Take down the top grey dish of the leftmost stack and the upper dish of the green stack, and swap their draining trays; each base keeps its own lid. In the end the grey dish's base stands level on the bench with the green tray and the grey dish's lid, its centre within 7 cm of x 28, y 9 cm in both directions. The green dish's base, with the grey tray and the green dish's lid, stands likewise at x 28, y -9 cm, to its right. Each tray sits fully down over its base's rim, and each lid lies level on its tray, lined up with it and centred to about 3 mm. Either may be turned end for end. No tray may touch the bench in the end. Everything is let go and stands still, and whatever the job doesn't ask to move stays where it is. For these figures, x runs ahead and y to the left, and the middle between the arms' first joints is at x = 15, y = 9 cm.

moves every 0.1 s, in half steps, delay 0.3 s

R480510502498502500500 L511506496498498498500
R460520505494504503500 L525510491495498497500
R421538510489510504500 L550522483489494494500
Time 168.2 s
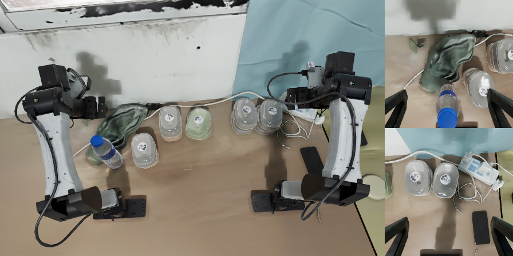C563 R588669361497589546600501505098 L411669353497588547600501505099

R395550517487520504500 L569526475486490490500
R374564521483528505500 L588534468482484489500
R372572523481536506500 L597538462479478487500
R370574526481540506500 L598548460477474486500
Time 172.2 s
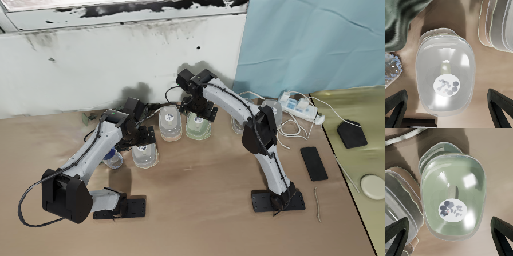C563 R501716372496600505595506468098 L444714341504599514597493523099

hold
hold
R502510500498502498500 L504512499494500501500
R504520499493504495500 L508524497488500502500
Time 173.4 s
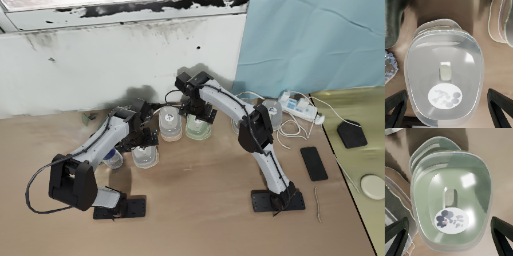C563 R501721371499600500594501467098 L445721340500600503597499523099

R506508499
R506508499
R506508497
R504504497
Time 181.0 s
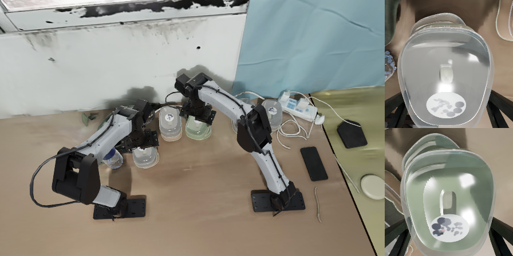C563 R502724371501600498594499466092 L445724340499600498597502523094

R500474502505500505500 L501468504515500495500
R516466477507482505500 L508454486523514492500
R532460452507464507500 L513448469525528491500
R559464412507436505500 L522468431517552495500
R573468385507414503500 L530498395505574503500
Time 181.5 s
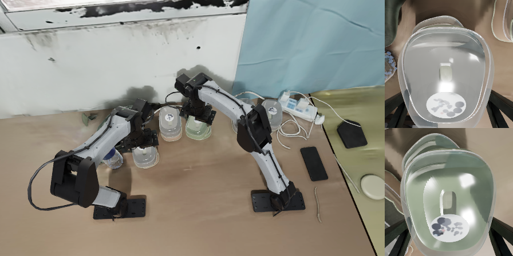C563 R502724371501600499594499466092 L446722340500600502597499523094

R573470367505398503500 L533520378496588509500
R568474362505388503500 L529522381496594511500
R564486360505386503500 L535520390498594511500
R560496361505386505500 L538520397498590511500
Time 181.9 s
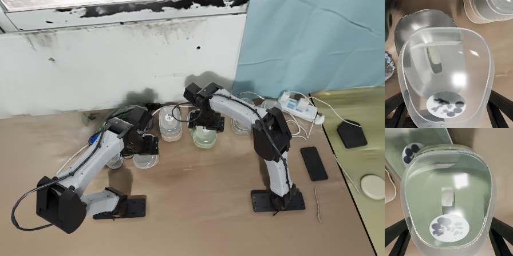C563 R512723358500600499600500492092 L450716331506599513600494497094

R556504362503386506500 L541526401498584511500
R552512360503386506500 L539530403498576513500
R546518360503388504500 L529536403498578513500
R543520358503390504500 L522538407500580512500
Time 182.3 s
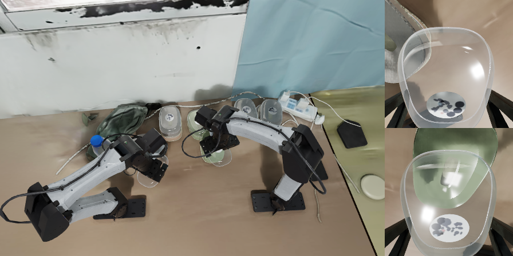C563 R524723335501600498589500545092 L459717314508599508586497449094

R539522359501392504500 L513546404501586514500
R538524361501394504500 L508550397503590514500
R531526360501398504500 L499552392503592514500
R529526360501400504500 L492552392502592512500
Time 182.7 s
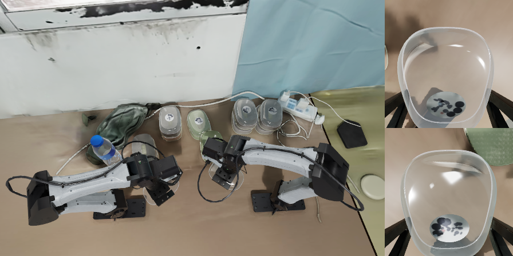C563 R532726311502600498550501587092 L466721297507600503554499416094

R525524359500404502500 L497548395502590512500
R522524362500406502500 L503546396503592514500
R518534389500424502500 L503554416504576511500
R519544415502440500500 L507554438501560508500
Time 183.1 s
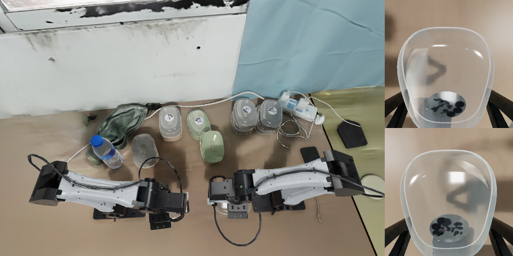C563 R536731286503600499493501600092 L470728279504600501505500400094

R517550458502466498500 L502550467500536502500
R514552487502482498500 L492550487501520504500
R513542504502492498500 L480542500501510506500
R515530505502492500500 L476536502503508508500
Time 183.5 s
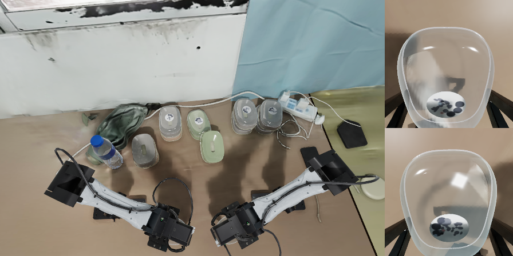C563 R537736267502600500454501589092 L473737265501600501467501405094

R513514504500494500500 L478524502503506506500
R511508504500494500500 L480516502501506506500
R509504503500494500500 L480512504501506506500
R509504503500494500500 L480512504501504506500
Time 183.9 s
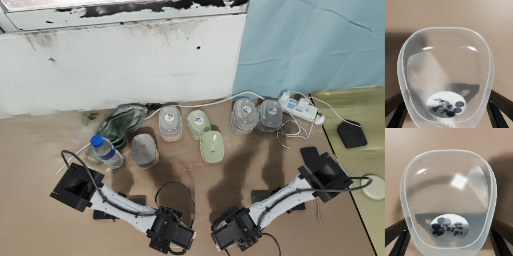C563 R538743267503600500451501587092 L474742264501600501463501407094

R509504503500494500500 L480512504501504506500
R509502503500494502500 L480512504501504506500
R509502503 L484510501
R509502503 L492506499
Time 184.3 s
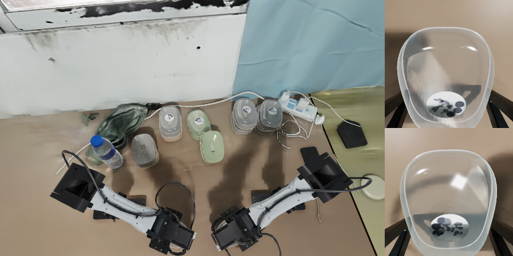C563 R538743267503600500451501587092 L473742264501600501463501407094

R508502501 L496502499
R506500501
R504500499
hold
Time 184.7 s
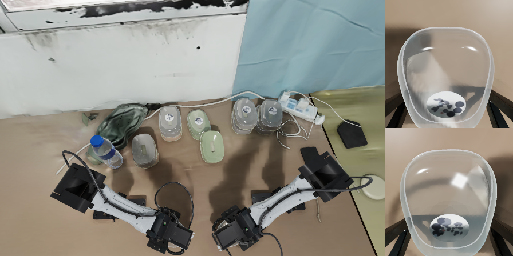C563 R538743267501600501449500586092 L472744265499600501461501408094

hold
hold
R500500500500500500514 L500500500500500500514
R498500500500500500506 L500500500500500500505
R496496499498500502505 L502498500500500498500
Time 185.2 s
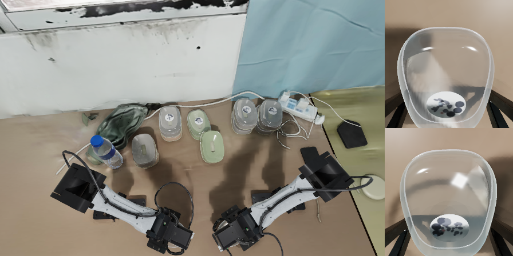C563 R538743267501600501448500586092 L471744264499600501461501408094

R491490494497500505500 L504494497499500496500
R484476491492500512500 L511482496496500489500
R477464486489500520500 L519468492492500481500
R466448504484512525500 L523448502489490472500
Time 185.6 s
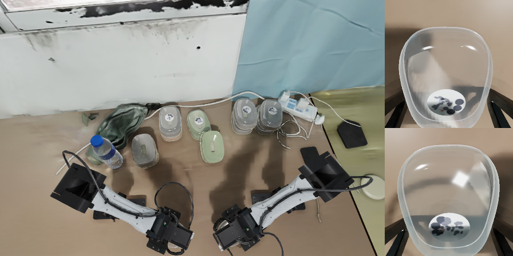C563 R539744267502600501448500586097 L471744264499600501461501408097

R460442526485526527500 L521434513488480468500
R454450573487556519500 L499440551492452477500
R453460612489578508500 L480450589494424489500
R453468635492590499500 L470462613496406499500
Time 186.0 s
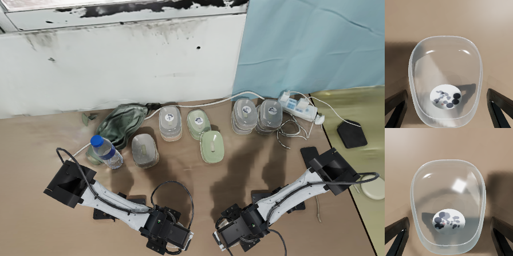C563 R536738267492600496450500587097 L474738263509600497461501408097

R447464634490594502500 L473462617496402499500
R433454632491594508500 L474464616495400497500
R431454637491596506500 L476460616495402497500
R436458640491596506500 L478456612495404495500
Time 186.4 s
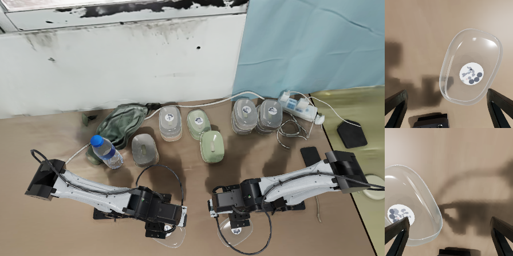C563 R532734285489599497490502599097 L470730277516599498496499400097

R437458644491598506500 L481452607497406494500
R439458645493600505500 L478446602498412490500
R438458650493602505500 L471448599499418492500
R441460653494604503500 L465456596499424494500
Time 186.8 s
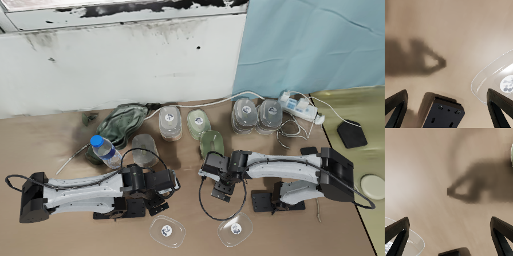C563 R524730307489599499541505591097 L463727295513599504548497413097

R443462657494606503500 L462464594499428494500
R444462659496608503500 L461470601499422496500
R446464660498610502500 L462472606499414496500
R446464662500612502500 L464472614499408496500
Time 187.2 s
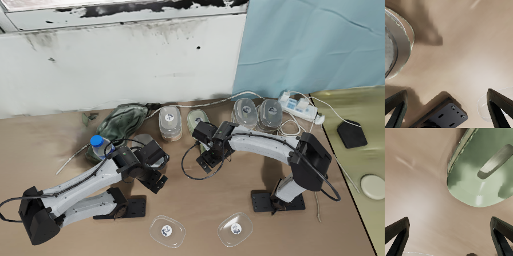C563 R516725330492600500580506559097 L457722311512599509582495443097

R451466665500612502500 L464470625501404496500
R460476648502600500500 L466478612500414500500
R471486629504588497500 L469486595498424502500
R485504586504560497500 L479496563498450502500
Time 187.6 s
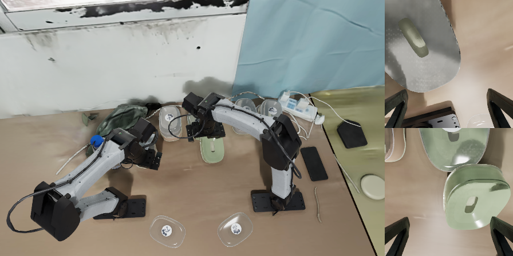C563 R507720353495600499599505510097 L450720326507599508599495484097

R494516556506538497500 L487500541499468504500
R504510534504522497500 L491494526501482504500
R503502530506514497500 L492488526505486503500
R503498530508510499500 L492482526509488503500
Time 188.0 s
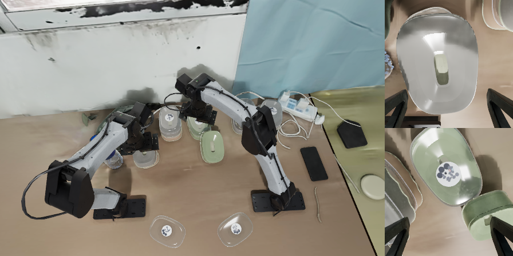C563 R501720368497600499596503473097 L447722337503600504599496516097

R503498530508510499500 L492482524509490503500
R505498528508508499500 L492482524509490503500
R505498528506508499500 L492482524509492503500
R506500523506506499500 L491486518506492501500
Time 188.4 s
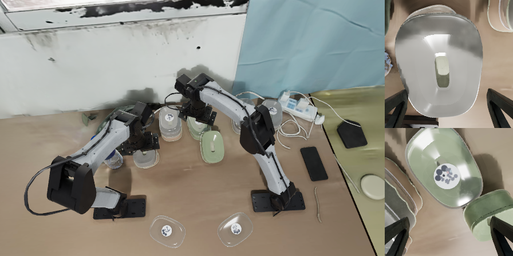C563 R501721368498600498595501469097 L447723337503600502598497519097

R505500517504506499500 L494494511
R503500508 L497498505
R499500504
hold
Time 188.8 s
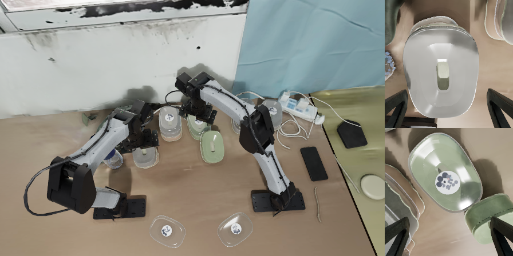C563 R502721371498600500594501467097 L446721339502600505597497522097

hold
hold
R511500480506490501500
R521500462511482502500
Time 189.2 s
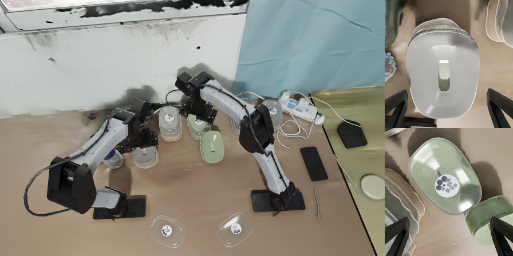C563 R502721371499600501594501466097 L446721340502600505597497523097

R551494413522464500500
R568472384535448504500
R575460362541436503500
R573468363541434503500
R559502402530448497500
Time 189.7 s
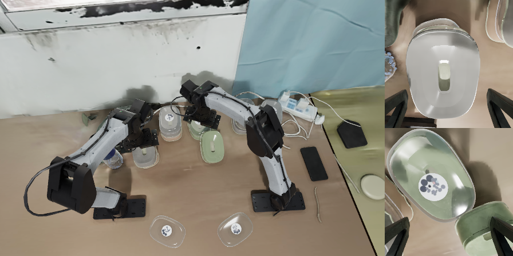C563 R507726366498600507596504472097 L446721340502600505597497523097

R543530437521462494500
R523538471511476492500
R517534481505484493500
R506514487504488497500
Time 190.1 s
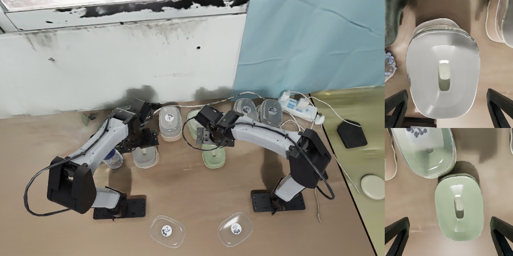C563 R517722347488596526599512501097 L446721340502600505597497523097

R505510485504490497500
R507508484502492498500
R507506484502492498500
R505506485502492498500
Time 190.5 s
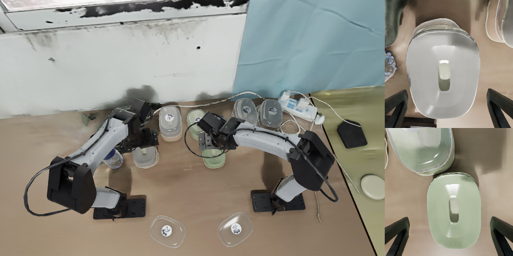C563 R518726346488595528599510507097 L446721340502600505597497523097

R505504485502492498500
R504500487502492500500
R501496494
R500494498
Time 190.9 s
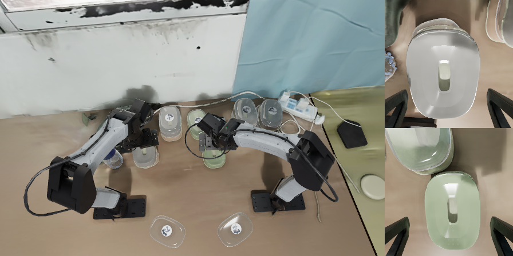C563 R519727346489596528599509508097 L446721340502600505597497523097

hold
hold
hold
hold
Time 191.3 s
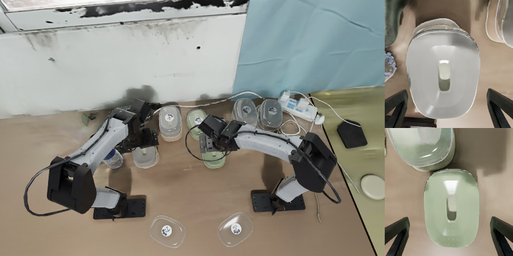C563 R519727345488595528599509511097 L446721340502600505597497523097

hold
R494502499472496493500
R488506500447492485500
R473520509452494491500
R468536514470496501500
R480534502480498502500
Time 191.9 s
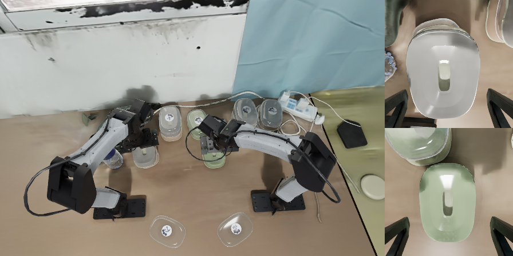C563 R521727343494598521599504512097 L446721340502600505597497523097

R488528502486500501500
R489516506490502502500
R489508508492504503500
R490504510494504503500
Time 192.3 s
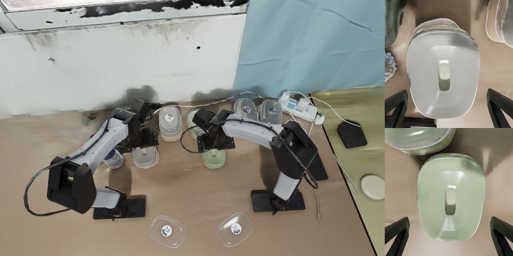C563 R519732343498600505599501514097 L446721340502600505597497523097

R490504510494504503500
R490504510494504503500
R490504512494504503500
R493504507
R497502505
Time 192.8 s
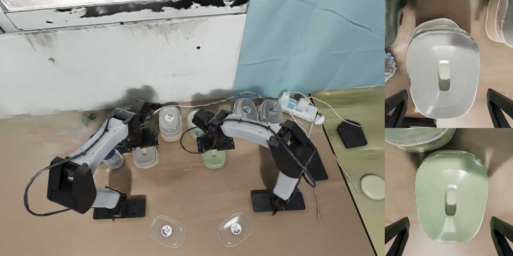C563 R519733343499600504599501514097 L446721340502600505597497523097

hold
hold
hold
hold
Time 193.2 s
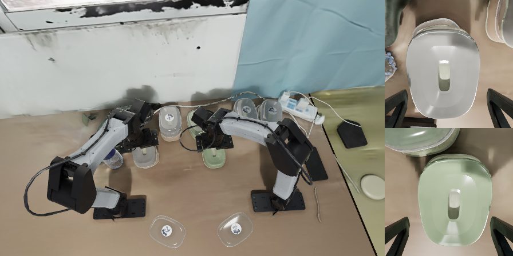C563 R518733344497600502599502513097 L446721340502600505597497523097

R506510501497500496500 L498508498496502503500
R511520504497502494500 L494518499491502504500
R509518503 L496516499492502503500
R506510501 L498508498
R504504499
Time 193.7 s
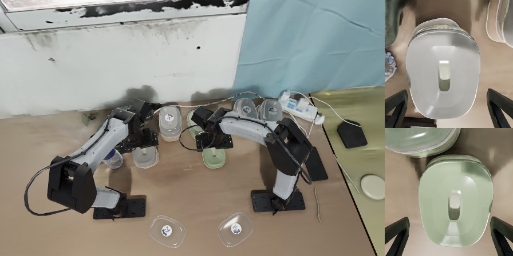C563 R518734344498600501599502512097 L446721340501600504597498523097

hold
hold
hold
hold
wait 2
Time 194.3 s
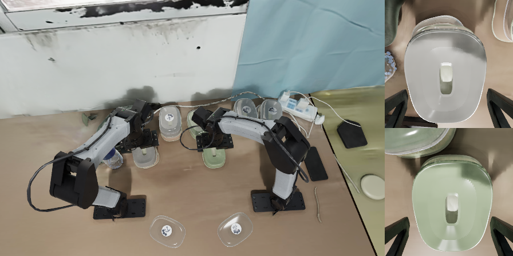C563 R518735344499600500599501511097 L445723340500600501597499523097

R504502499
R504502499
R504502497
R504502497
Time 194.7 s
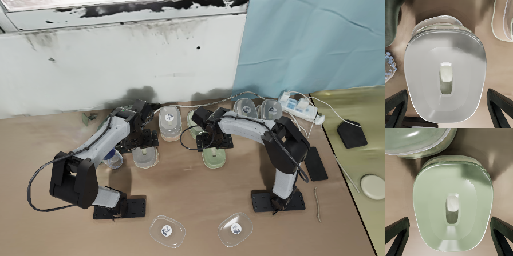C563 R518735344499600500599501512097 L445723340500600501597499523097

R504502497
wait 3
R504504499498500498500 L498504498496500501500
R504510497497500494500 L498510498494502501500
R504512497 L500512498492502503500
R504514497 L499516496492502503500
R502510498 L498514498492500503500
R502508498 L498512498494500501500
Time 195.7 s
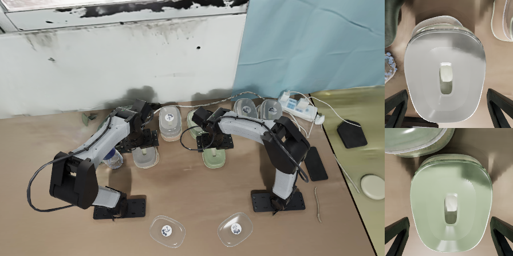C563 R519736344500600499599500512097 L445723340500600502598499522097

R502508498 L498512498494500501500
R502508498 L500510498494500501500
R502508498498500498495 L500510498494500501495
R502508498498500498495 L500510498494500501495
R500506498498500498490 L500508498496500501490
R500504500498500500490 L500504500498500500490
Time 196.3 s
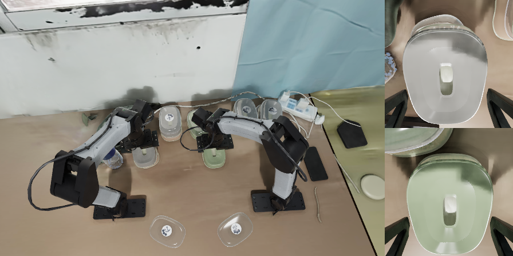C563 R519737344501600499599499512096 L445724340500600500598500522097

R498500500500500500490 L500502500498500500490
R498500500500500500490 L500502500498500500490
R498500500500500500495 L500502500500500500495
R498500500500500500495 L498502500500500500495
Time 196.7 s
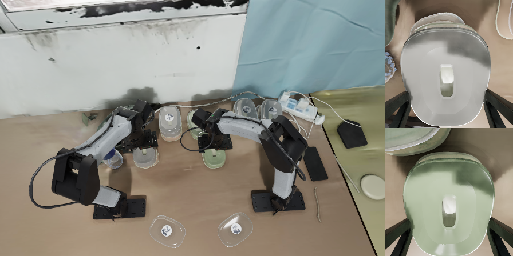C563 R519738344502600498599499512088 L445725339499600499598501521088

R498496500500500502495 L498496500502500500495
R496490503503500504505 L500492500504500499505
R495478505505500507500 L500480502509500496500
R493466505508500509500 L501468504515500495500
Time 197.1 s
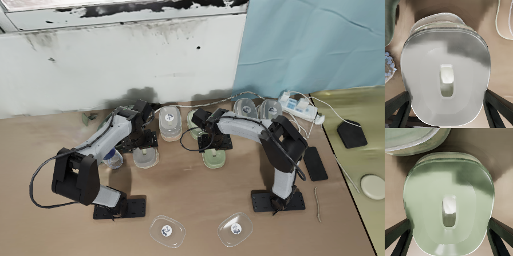C563 R519738344502600498599499512088 L445725340499600499598501521088

R488438510515500518500 L505446493525506491500
R484408513521500527500 L507430480533512490500
R471404509521480525500 L516450430523534494500
R462418503518462519500 L523484382508556501500
R448446495510434508500 L539516359497572509500
R435452491507414503500 L553522366496576509500
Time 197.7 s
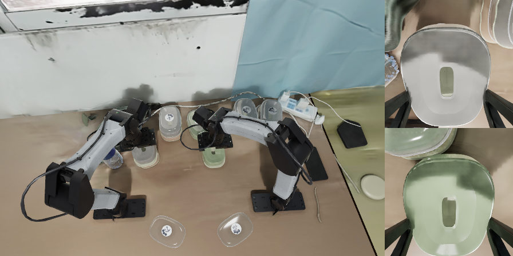C563 R518731345496600504599504512088 L446716339504599512598493518088

R423462488507408503500 L561522379498572511500
R419476482504410499500 L558524386498564511500
R421484480502406498500 L557528388498558511500
R415484481502402500500 L557532388498556511500
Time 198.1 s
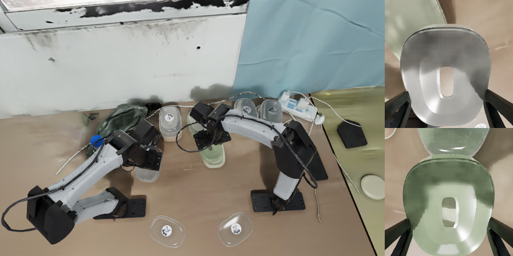C563 R513725346492600506592505540088 L455716319508599510597495478088

R421488480502400500500 L570536396498558513500
R427492479500400500500 L588540405500562512500
R429496478500398498500 L608534425500564510500
R429500480500396498500 L630520442501568504500
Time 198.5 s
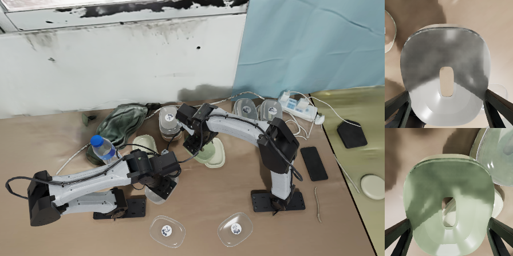C563 R503725344496600502565501576088 L468719299506600505580498440088

R425504479500392498500 L638512456498572502500
R427508479500390498500 L639512460496578503500
R436514481500404500500 L606526470496566501500
R444520484500418500500 L575538476498552498500
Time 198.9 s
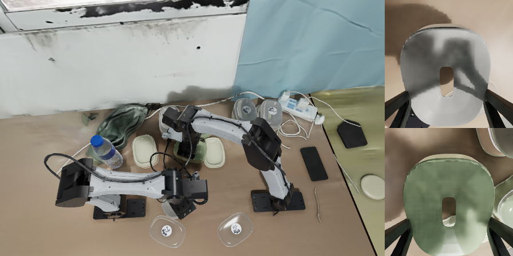C563 R493728342500600499521501598088 L486727288499600502554503416088

R463524488500446502500 L533538482498532498500
R476528492501468504500 L518534485498520498500
R485518495501484506500 L505522485499512496500
R496518489500490500500 L497520486498508500500
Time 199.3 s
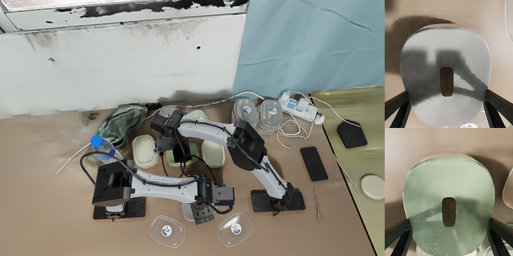C563 R485734340504600497477504597088 L502733285497600502527502404088

R500512488500494498500 L487518486498506502500
R498506488 L485516486499504504500
R496502489 L485512486
R496502487 L485510486
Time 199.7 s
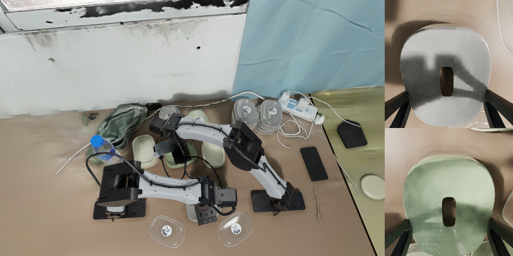C563 R483738340502600498469502595088 L506736285500600501523501403088

R496502487 L485510486
R496502487 L485508486
R498502488 L488506490
R498502488 L495502495
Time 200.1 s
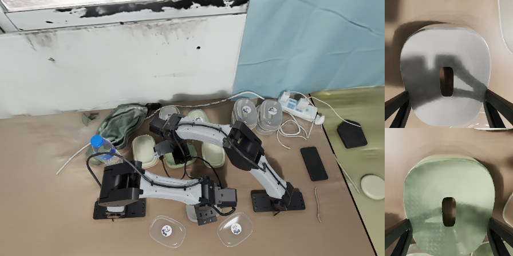C563 R483738340502600499469502595088 L506737285499600501522501402088

R498502488
R498502490
R500502490
R501502492
